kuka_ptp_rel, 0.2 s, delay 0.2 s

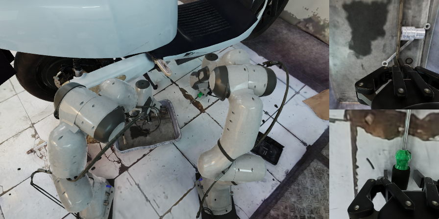R joints -8 31 3 -121 -9 154 51, 585 -353 12, 4 -4 -100, 76 66 0, 62. L joints -60 22 23 -137 -21 156 61, 404 26 22, -1 0 -100, 99 14 -1, 8. Camera -180 -39 1113, 51 -3 -86, -7 -100 0

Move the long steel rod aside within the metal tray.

R: PTP_REL {A1 0.07, A2 0.00, A3 -0.08, A4 0.04, A5 0.11, A6 -0.03, A7 -0.09}
R: GRIP(62.4)
L: PTP_REL {A1 0.17, A2 0.16, A3 -0.08, A4 0.15, A5 -0.01, A6 -0.04, A7 0.05}
L: GRIP(0.3)
